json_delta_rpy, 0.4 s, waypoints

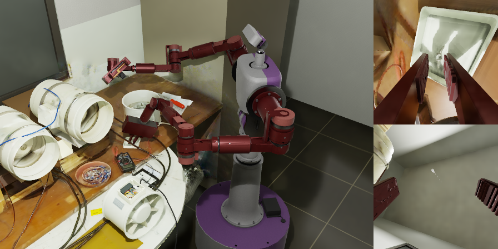R 649 -187 396, -20 82 53, -75 -48 46, 92. L 614 -69 28, 42 -20 -89, -91 -11 -40, 17. Camera 503 1560 1235, -9 -82 -56, -99 11 0

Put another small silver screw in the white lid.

{"right": {"rotation": {"roll": 0.0, "pitch": -0.1, "yaw": 0.0}}, "left": {"position": {"x": 0.0, "y": -0.6, "z": 19.1}, "grip": 0.24}}
